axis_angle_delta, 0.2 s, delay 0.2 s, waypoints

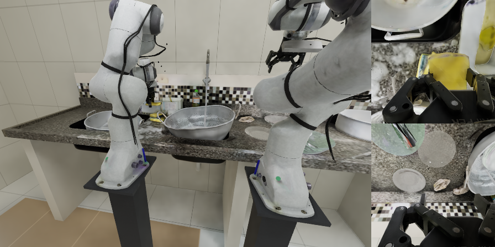R 345 -358 573, 46 1 -89, 0 100 1, 88. L 604 432 307, 20 2 -98, 98 2 20, 60. Camera -538 -53 628, 91 17 -37, 18 -98 0

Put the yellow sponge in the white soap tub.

right position: 0.0 0.0 0.0
left position: 4.4 5.0 0.6; rotation: 0.88 0.48 0.00 5.9; gripper: 2.0
